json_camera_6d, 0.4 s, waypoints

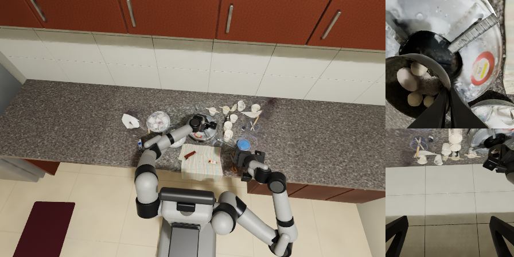R 257 110 977, 5 -36 93, -99 -11 1, 89. L 48 -15 1366, 6 31 95, -31 91 -27, 5. Camera 1298, 1 -51 -86
{"right": {"position": [0.257, 0.110, 0.977], "rotation": [-0.102, 0.925, 0.366, -0.994, -0.113, 0.010], "gripper": 0.089}, "left": {"position": [0.048, -0.015, 1.366], "rotation": [0.949, 0.279, -0.150, -0.311, 0.910, -0.273], "gripper": 0.005}}

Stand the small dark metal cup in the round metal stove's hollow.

{"right": {"position": [0.257, 0.110, 0.977], "rotation": [-0.102, 0.925, 0.366, -0.994, -0.113, 0.010], "gripper": 0.089}, "left": {"position": [0.049, -0.010, 1.376], "rotation": [0.946, 0.285, -0.152, -0.317, 0.910, -0.267], "gripper": 0.000}}
